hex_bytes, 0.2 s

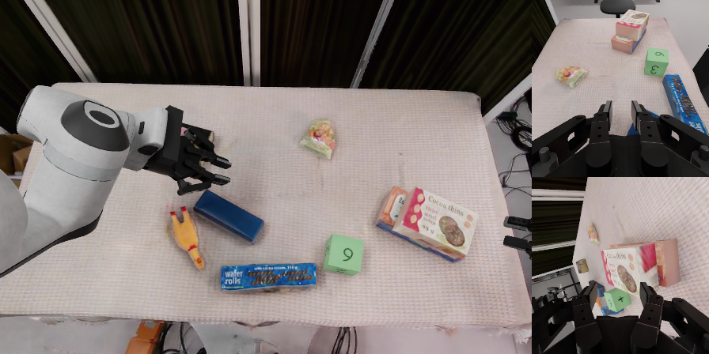R 495 688 168, -73 56 39, 41 82 -41, 54. L -73 656 279, 76 65 -1, -2 1 -100, 25. Camera 852, 2 93 38, 100 -2 0

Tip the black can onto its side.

7AE7168E67B8806973D7B7C47BB7F180A7347ECFFD
